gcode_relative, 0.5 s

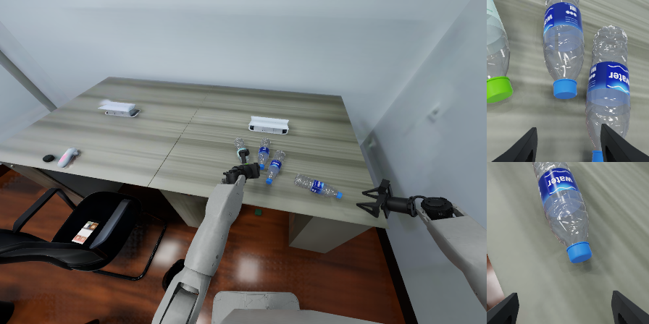R 493 -442 113, 51 58 -64, 75 -67 -1, 69. L 664 19 105, 70 -43 -57, -20 -89 42, 47. Base. Camera 157 62 766, 64 2 -77, 2 -100 -1

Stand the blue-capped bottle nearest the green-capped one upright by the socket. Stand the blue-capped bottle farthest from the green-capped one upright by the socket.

T1 G91 G1 X0.0 Y0.0 Z0.0 A0.0 B0.0 C0.0 S69.9
T2 G91 G1 X0.0 Y0.0 Z0.0 A0.0 B0.0 C0.0 S47.8
M100 (base) 25.2 1.0 -0.5
